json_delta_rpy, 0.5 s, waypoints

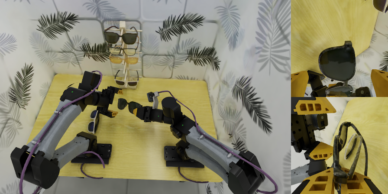R 145 9 179, 28 92 -26, 41 -36 -84, 4. L 187 98 179, 31 -57 -77, 83 -23 51, 81. Camera -195 -49 871, 52 2 -86, 4 -100 0

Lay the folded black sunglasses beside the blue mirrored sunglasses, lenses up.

{"right": {"position": {"x": -0.2, "y": -0.2, "z": -1.1}, "rotation": {"roll": -0.1, "pitch": 0.1, "yaw": 0.0}, "grip": 0.00}, "left": {"position": {"x": 4.9, "y": -8.0, "z": -14.1}, "rotation": {"roll": 0.3, "pitch": 0.3, "yaw": 0.1}, "grip": 0.88}}
